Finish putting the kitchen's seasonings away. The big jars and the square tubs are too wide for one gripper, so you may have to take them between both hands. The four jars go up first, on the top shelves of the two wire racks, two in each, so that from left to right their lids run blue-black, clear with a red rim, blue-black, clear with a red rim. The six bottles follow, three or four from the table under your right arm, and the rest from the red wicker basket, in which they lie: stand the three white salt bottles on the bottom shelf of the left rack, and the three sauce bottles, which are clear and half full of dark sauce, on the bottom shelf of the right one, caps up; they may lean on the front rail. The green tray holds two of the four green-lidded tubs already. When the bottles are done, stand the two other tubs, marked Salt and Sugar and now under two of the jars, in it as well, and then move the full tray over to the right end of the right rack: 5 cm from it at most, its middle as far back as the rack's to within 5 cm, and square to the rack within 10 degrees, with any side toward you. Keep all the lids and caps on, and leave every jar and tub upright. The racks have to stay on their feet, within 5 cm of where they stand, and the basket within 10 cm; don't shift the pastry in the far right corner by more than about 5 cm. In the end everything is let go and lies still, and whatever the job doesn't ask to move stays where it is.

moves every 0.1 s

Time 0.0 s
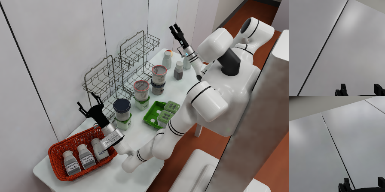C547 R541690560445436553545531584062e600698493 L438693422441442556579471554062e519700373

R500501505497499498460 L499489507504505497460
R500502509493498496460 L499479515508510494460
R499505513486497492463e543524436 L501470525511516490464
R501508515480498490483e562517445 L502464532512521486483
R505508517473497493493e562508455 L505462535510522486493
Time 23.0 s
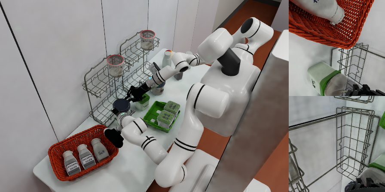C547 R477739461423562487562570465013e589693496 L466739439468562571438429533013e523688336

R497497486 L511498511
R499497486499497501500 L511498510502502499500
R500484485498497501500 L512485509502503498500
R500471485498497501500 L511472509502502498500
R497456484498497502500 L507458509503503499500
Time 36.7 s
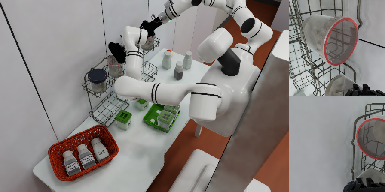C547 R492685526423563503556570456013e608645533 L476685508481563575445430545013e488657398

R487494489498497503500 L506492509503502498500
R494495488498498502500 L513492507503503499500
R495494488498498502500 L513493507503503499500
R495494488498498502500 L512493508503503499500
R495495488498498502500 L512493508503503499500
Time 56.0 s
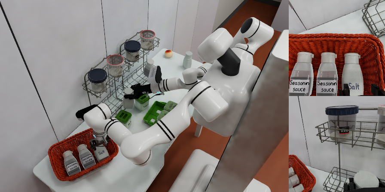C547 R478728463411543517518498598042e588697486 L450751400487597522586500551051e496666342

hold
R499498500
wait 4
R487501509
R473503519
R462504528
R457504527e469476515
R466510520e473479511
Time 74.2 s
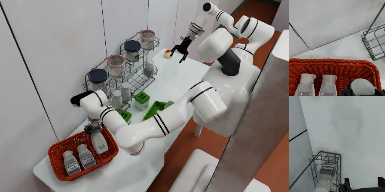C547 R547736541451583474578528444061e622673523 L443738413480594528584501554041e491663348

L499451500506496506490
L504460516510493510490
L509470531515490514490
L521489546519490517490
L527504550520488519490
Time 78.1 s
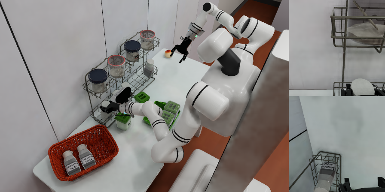C547 R547736541451583474578528443061e622673523 L449742455428548551558500581043e524700361

L500500500500499500522
L500501499500500500516
L499502498
L499502498
L500501498
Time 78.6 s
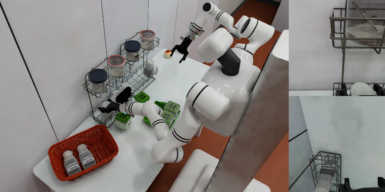C547 R547736541451583474578528443061e622673523 L449742455428547551558500581061e524700361

hold
L510493492
L520485485
L526478476499500499500
L528476470497500498500
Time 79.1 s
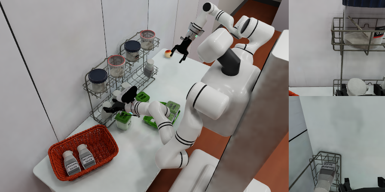C547 R547736541451583474578528443061e622673523 L458734449429548551559500581061e525698354

L513474461488505493500
L497474453480509488500
L481473449475513486500
L476479448472515484500
L470495442473514485500e449418480
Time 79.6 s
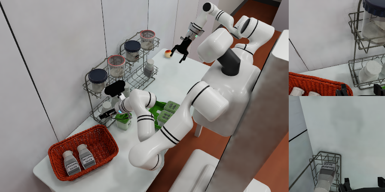C547 R547736541451583474578528443061e622673523 L455727426451578539573512567061e502677343

L467506439475512486500e469432484
L468521443482507489500
L473531452487505492500
L479541457490504493500
L479543460491503494500
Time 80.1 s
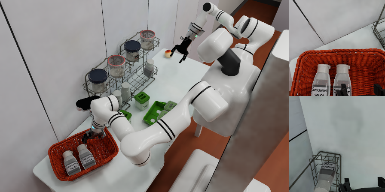C547 R547736541451583474578528443061e622673523 L441741399470593519584517552061e495661339

L485537471494502495500
L491528481497501497500
L495514494
L500506499
L501501502
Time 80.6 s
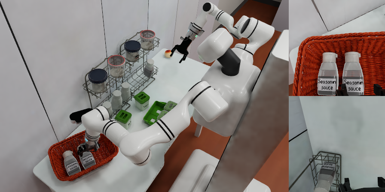C547 R547736541451583474578528443061e622673523 L437751391473595515585516550061e495664343

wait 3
L493509512
L485517521
L479523532
L476526536500500500500
L482527530
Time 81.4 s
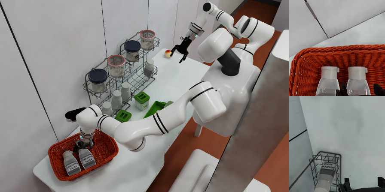C547 R547736541451583474578528443061e622673523 L428761402474595514585516550061e491669357

L488525523
L493524512
L495522509
L496517507
L497513505
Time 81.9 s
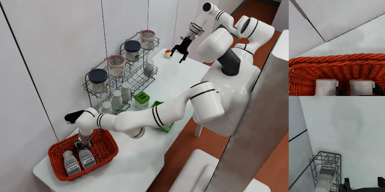C547 R547736541451583474578528443061e622673523 L424772406474595514585516550061e490673370

L498507504
L500502503
L500499502
hold
hold
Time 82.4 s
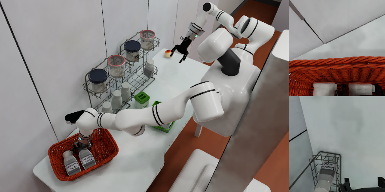C547 R547736541451583474578528443061e622673523 L424773407474595515585516550061e490673373

hold
hold
L499500499500499500460
L499500499500499500460
L499500500500500500460
L500499501500500500460
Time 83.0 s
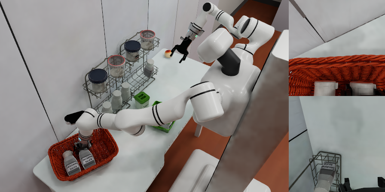C547 R547736541451583474578528443061e622673523 L424773407474595514585516550042e490673373

L500500501500500500460
L500500501500500500460
hold
hold
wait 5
L503489498500500500509
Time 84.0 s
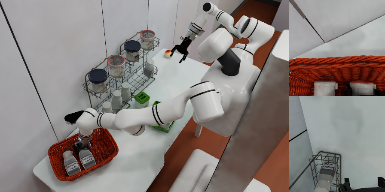C547 R547736541451583474578528443061e622673523 L425772407474595515585515551042e490673372

L506477496
L506470489
L506470484
L506471487
L504473488
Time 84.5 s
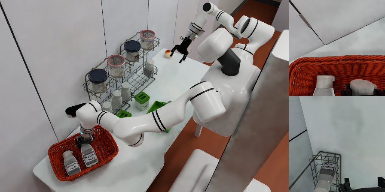C547 R547736541451583474578528443061e622673523 L429758406474595515585515550042e489669360

L501484491
L499494494
L500500496
L500500498
L500500498
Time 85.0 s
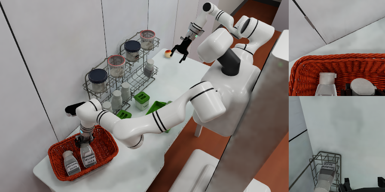C547 R547736541451583474578528443061e622673523 L429756405474595515585515550042e489667357

L499499498
L499499498
hold
hold
hold
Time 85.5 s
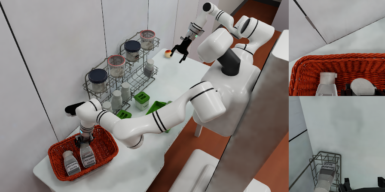C547 R547736541451583474578528443061e622673523 L429756404474595514585516551042e489667357

hold
L500500499500500500490
hold
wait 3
L500484501502501501490
L500467501505501502490
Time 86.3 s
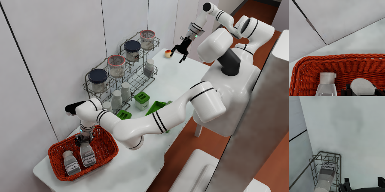C547 R547736541451583474578528443061e622673523 L430751405473595517585515550042e490665354

L498453499506501503490
L499449495506500502490
L501446499507500503490
L504447502507501503490
L522464518508502503490
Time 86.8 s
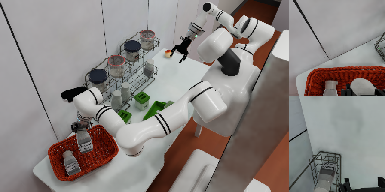C547 R547736541451583474578528443061e622673523 L431726407469590530585513551041e491657343

L537479532509501503490
L549495542509502503490
L549501545509502504490
L552505548509503503490
L551504549509503503490
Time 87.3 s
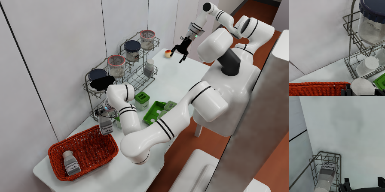C547 R547736541451583474578528443061e622673523 L455723429465583544586510551041e495664342

L550504552509503503490
L549503555509503503490
L547501558510503504490
L546500559510503504490
L545500561510503503490
